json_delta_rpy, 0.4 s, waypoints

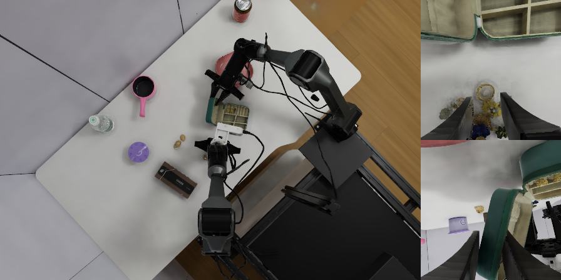R 366 -43 75, -20 82 -54, -98 -13 17, 23. L 244 60 36, 11 -14 -98, -80 -59 0, 30. Camera 216 134 1436, 4 -5 -100, -69 -72 0

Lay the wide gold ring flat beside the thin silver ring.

{"right": {"grip": 0.20}, "left": {"position": {"x": 0.7, "y": -1.6, "z": -13.2}, "rotation": {"roll": -7.8, "pitch": -5.1, "yaw": 24.6}, "grip": 0.29}}
